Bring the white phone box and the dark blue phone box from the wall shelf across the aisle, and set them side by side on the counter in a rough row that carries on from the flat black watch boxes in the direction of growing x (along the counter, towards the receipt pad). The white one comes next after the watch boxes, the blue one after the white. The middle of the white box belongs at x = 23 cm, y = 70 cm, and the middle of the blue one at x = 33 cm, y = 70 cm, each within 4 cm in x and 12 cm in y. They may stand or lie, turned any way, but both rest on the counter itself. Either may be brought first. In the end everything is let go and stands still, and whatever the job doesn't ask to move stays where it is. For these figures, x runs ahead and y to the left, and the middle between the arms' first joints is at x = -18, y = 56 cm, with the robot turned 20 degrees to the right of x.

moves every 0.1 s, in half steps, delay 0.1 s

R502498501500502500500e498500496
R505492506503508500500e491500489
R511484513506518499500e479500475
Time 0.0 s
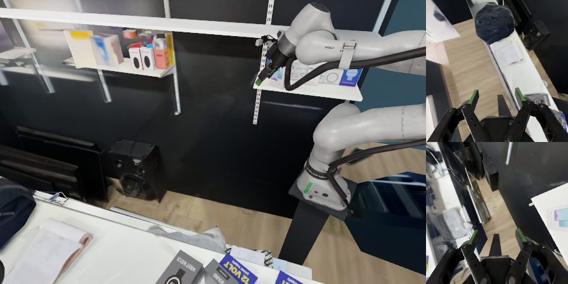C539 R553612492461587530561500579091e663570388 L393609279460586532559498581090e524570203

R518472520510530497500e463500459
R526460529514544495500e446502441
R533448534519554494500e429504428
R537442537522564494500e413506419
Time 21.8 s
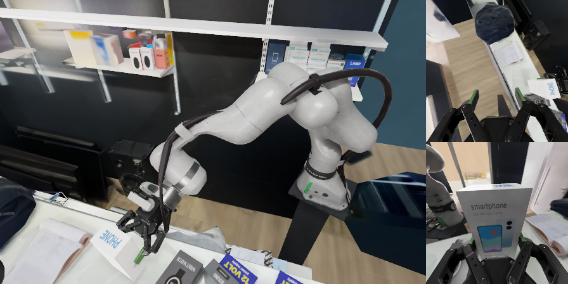C539 R436667327448526419416499554090e559575394 L393609279460586532559498581090e524570203

R498520516502506497490
R501516513
R503508507
R504502505
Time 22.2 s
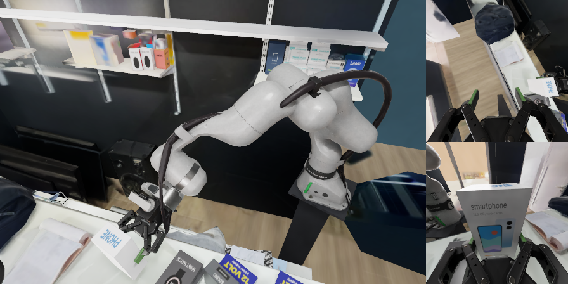C539 R435670328447526420417500555090e558576393 L393609279460586532559498581090e524570203

R504500505
R504500505
R504500505
R504500505
R504500505
R505500504
R505500504
R505500504
R505500504
R503498502
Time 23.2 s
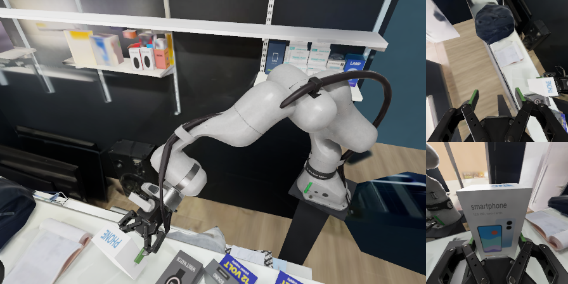C539 R435670329446527420417500556090e558576393 L393609279460586532559498581090e524570203

R503496502
R502494501
R503494500
R507522493493506503490
R511546485488510506490
R512554484489510509490
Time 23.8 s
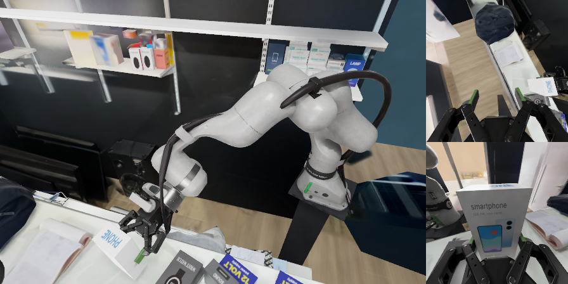C539 R436672329443525422419500559090e558577392 L393609279460586532559498581090e524570203

R511564481490506507490
R506560485491504506490
R501550488491502506490
R498540489493500507490
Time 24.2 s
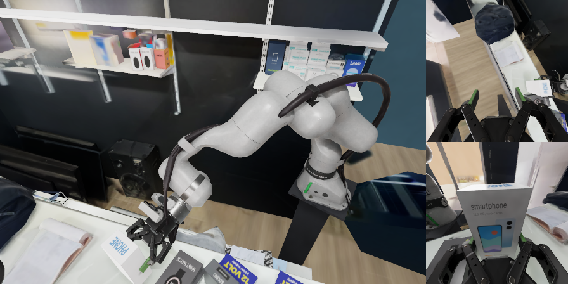C539 R438681327439522424422500562090e557581390 L393609279460586532559498581090e524570203

R495532489493500507490e487534483
R493518490494500505490e492528484
R493516490494498505490
R493516490496496505490
